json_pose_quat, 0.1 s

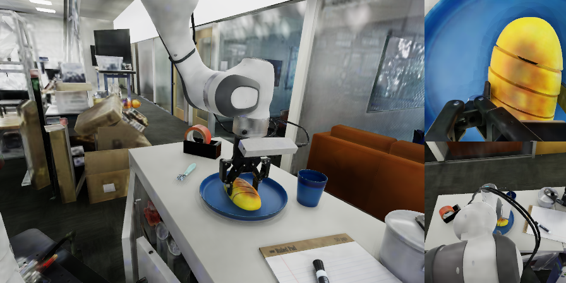R 491 -219 21, -2 1 -100, -74 67 2, 74. Camera -36 -402 349, 83 45 -32, 49 -87 5
{"arm": {"position": [0.491, -0.219, 0.021], "rotation": [0.006, 0.404, -0.915, -0.007], "gripper": 0.074}}

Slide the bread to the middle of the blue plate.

{"arm": {"position": [0.495, -0.217, 0.013], "rotation": [-0.001, 0.404, -0.915, 0.000], "gripper": 0.033}}
